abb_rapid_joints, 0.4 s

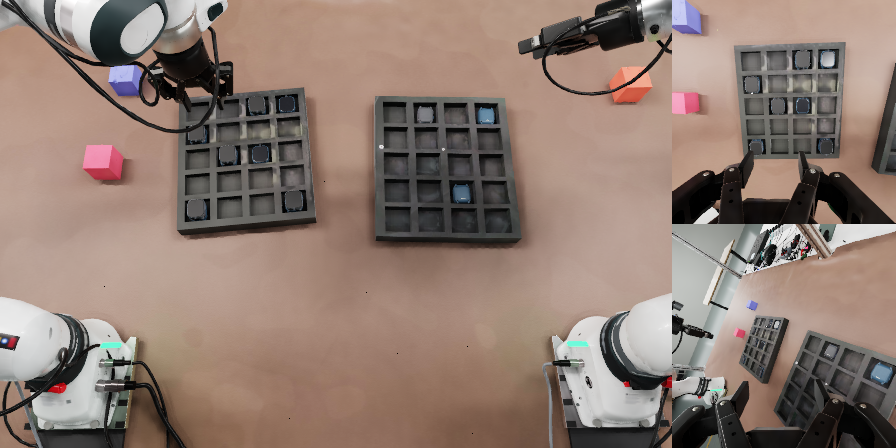R joints 6 -12 -4 -137 61 120 -53, 491 -333 331, 14 77 -62, 40 -61 -68, 78. L joints -12 -8 -22 -126 -3 117 -36, 414 249 289, -3 0 -100, 6 -100 0, 56. Camera -91 3 1028, 34 1 -94, 0 -100 -1
T_ROB_R: MoveAbsJ [5.9,-12.2,-3.8,-136.6,61.2,119.6,-53.1], vmax, fine, tool0;
T_ROB_R: g_MoveTo 78.2;
T_ROB_L: MoveAbsJ [-11.9,-7.9,-21.8,-125.7,-3.3,116.9,-35.6], vmax, fine, tool0;
T_ROB_L: g_MoveTo 56.3;

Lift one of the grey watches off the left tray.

T_ROB_R: MoveAbsJ [11.7,2.7,-4.2,-138.3,93.3,110.0,-93.2], vmax, fine, tool0;
T_ROB_R: g_MoveTo 78.5;
T_ROB_L: MoveAbsJ [-16.6,1.6,-29.5,-131.4,1.3,132.3,-52.5], vmax, fine, tool0;
T_ROB_L: g_MoveTo 56.8;
